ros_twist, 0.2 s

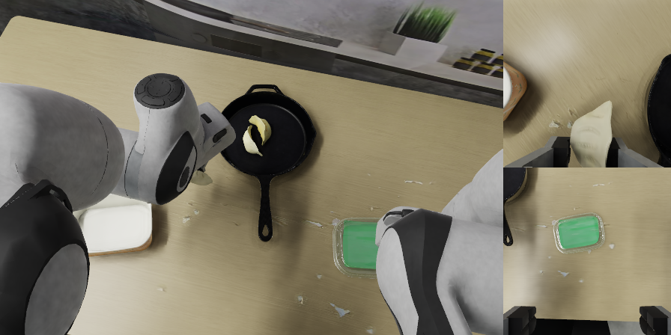R 326 -211 300, -2 1 -100, 1 -100 -1, 78. L 458 199 112, 3 -4 -100, 79 -61 4, 24. Camera 97 3 946, 43 9 -90, 21 -98 0

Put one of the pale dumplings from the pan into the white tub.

right_twist: {linear: {x: 0.000, y: 0.000, z: 0.000}, angular: {x: 0.00, y: 0.00, z: 0.00}}
right_gripper: {position: 0.078}
left_twist: {linear: {x: -0.196, y: 0.196, z: 0.006}, angular: {x: -0.05, y: -0.06, z: -1.10}}
left_gripper: {position: 0.021}
